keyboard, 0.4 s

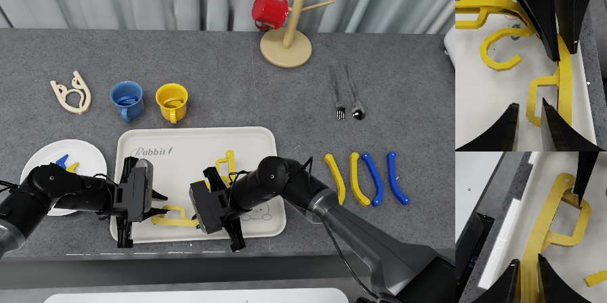R -16 684 192, -61 78 -14, -36 -12 92, 12. L -98 660 216, 69 71 15, 2 19 -98, 19. Camera 745, 5 89 46, 100 -6 0

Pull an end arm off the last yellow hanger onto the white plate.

R> a1 x12 L> d16 f15 w3 k3 e3 j1
